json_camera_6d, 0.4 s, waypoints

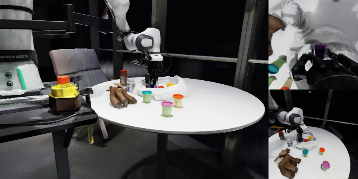R 109 -10 1090, 0 97 25, 52 -21 83, 56. Camera 296, 0 -97 -26
{"arm": {"position": [0.109, -0.010, 1.090], "rotation": [-0.852, -0.130, 0.507, 0.523, -0.212, 0.825], "gripper": 0.056}}

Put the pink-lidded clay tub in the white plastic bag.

{"arm": {"position": [0.109, -0.067, 1.064], "rotation": [-0.862, -0.129, 0.490, 0.507, -0.223, 0.833], "gripper": 0.056}}
